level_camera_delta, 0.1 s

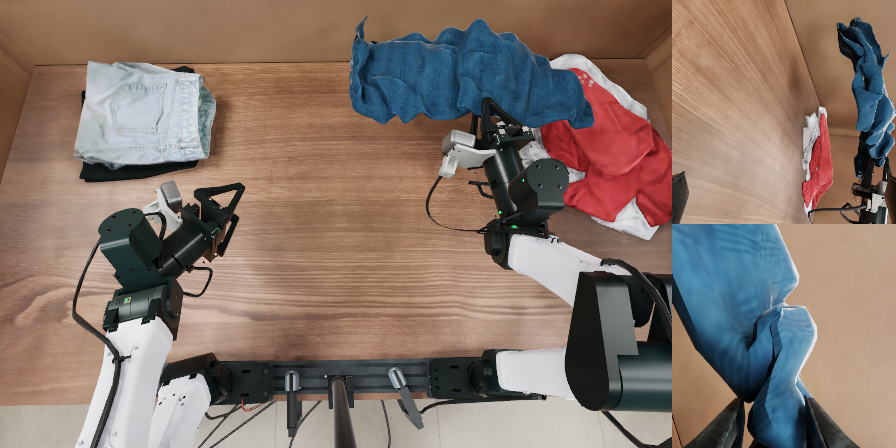R 254 542 388, -19 -6 98, 15 -99 -3, 27. L -175 600 232, 54 36 76, 31 -93 22, 95. Camera 790, 0 95 31, 100 0 0

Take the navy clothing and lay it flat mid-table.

R446519501496457498473 L512481520488505471500
